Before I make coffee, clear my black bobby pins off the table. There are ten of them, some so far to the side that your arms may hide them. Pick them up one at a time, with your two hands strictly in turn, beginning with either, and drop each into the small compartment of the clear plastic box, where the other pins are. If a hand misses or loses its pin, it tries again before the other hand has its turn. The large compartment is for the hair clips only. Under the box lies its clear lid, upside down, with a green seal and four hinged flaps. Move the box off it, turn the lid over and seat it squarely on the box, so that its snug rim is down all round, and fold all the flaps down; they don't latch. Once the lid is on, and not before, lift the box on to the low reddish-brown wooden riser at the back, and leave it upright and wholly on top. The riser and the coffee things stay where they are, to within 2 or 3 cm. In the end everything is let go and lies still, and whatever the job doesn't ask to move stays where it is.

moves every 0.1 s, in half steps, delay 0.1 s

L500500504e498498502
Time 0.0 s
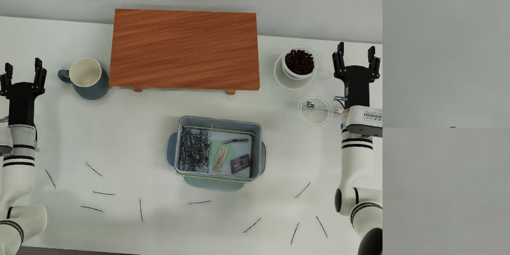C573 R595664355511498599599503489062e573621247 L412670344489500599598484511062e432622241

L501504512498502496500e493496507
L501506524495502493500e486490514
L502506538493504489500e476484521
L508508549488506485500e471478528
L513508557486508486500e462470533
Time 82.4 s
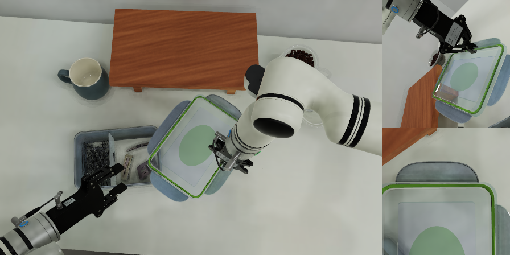C573 R521675291489599497589508456002e579585276 L473662281567540562499584446044e385588215

R508476519505434507499 L549486490543522503500
R508478517505434505499 L547486490539520503500
R508478517503434506499 L545486491537518504500
R508480513503438506499 L537488492530516502500
R508480513503444506499 L533490492524514501500e515524526
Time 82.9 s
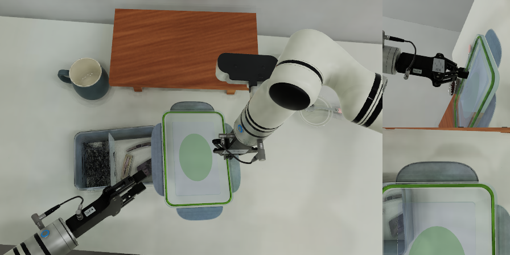C573 R523670294486599492597515517002e581581276 L483660278576524560488597477044e389597217

R505484509502458504499 L528490495520512502500e513518527
R505488509502472502499 L524490497518510500500
R503494506502486502499 L516494496510506499500
R501496506e500506498 L510496497
R500498504 L506496497
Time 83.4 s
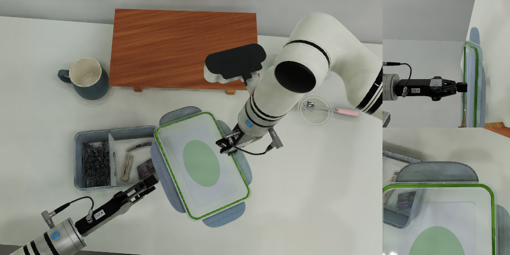C573 R524668296486598490590517539002e580580277 L486659278580518558485598490044e392600220

L506496497
L504498498
L504498498
L504498498
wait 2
L513502509
L526506517
L538510528
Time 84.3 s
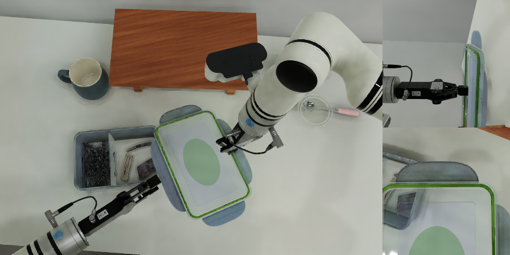C573 R524668296486598490590517539002e581580277 L489659279580517557486598490044e393602221

L542514529
L535510526
L529506521
L514504512
L504502504
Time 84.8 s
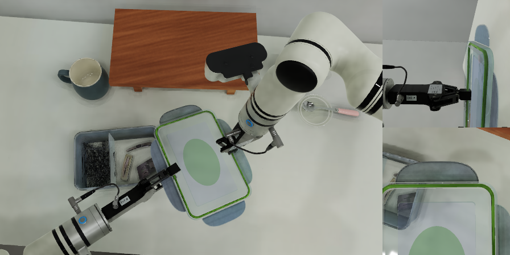C573 R524668296486598490590517539002e581580277 L497661284580517557486599490044e397606224

L498504502
L498502502
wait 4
L498500500500500500460
L498500500500500500460
L500500500500500500469
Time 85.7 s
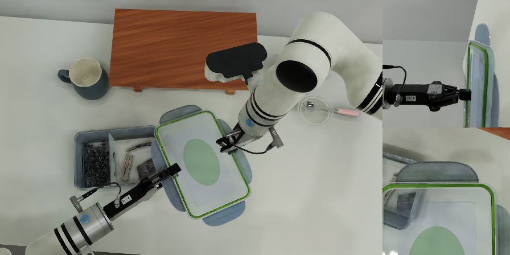C573 R524668296486598490590517539002e581580277 L497661284580517557486598490012e397607224

L500500500500500500489
L500500500500500500490
L500500500500500500490
L500500500500500500490
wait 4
R500500500500500500521
R500500500500500500521
R500500500500500500517
hold
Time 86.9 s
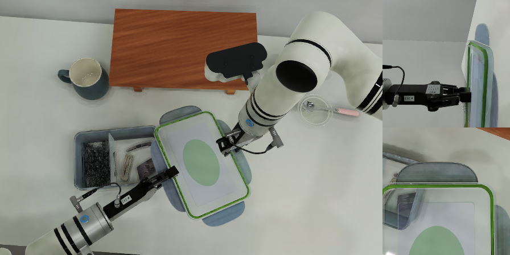C573 R524668296486599490590517539021e581580277 L497662284580518557485598489011e397607224

hold
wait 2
R508478503
R515456508
R558466527 L488496499493490493490
R594488541 L476492501484478486490
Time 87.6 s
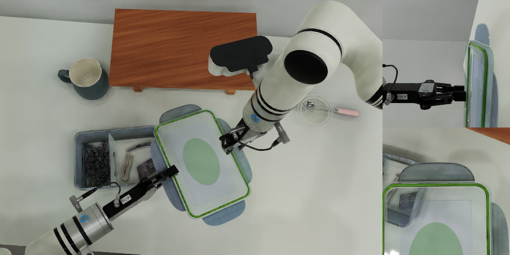C573 R527662298485598490589518542022e583578276 L496661284579517559488599488011e397607221

R597502539498506496500 L458484501471462473490
R572502530498506498500 L448476500464452464490
R527504511500506504500 L447480498453452447490
R502506496503508506500 L452484500450454433490
R484508488503506508500 L462490501452460431490
